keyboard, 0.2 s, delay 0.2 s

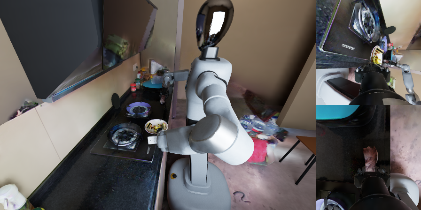R 58 708 1414, -13 99 11, 98 14 -17, 46. L 4 632 747, -14 55 82, -9 -83 54, 4. Camera 728, 0 48 88, 100 0 0

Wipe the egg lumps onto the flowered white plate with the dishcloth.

R> x45 L> a2 f1 s10 q1 x4
